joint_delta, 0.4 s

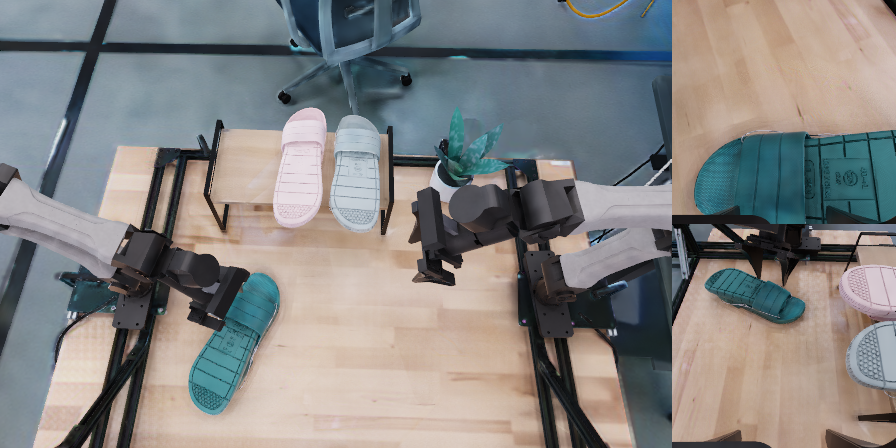R joints 0 72 72 -42 0 0, -13 -127 264, -3 74 -68, 100 3 0, 73. L joints -12 54 27 -25 3 8, -57 241 88, -20 -58 -79, -93 37 -4, 74. Camera -314 23 1041, 43 0 -90, 2 -100 1

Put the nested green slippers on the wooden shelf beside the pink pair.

R500500500500500500501 L506528480579498497499
